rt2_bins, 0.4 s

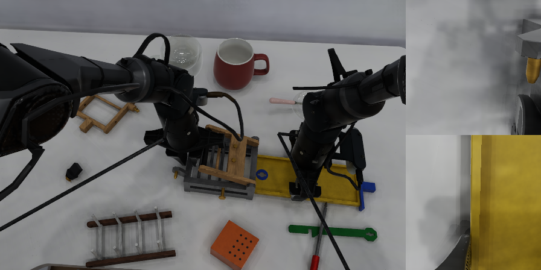R 349 -185 22, 0 1 -100, -100 7 0, 84. L 368 26 38, -2 -14 -99, -8 -99 14, 14. Camera 8 -16 694, 54 3 -84, 5 -100 0

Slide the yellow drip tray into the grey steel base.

0 127 130 127 128 128 128 145 128 128 128 128 128 128 255
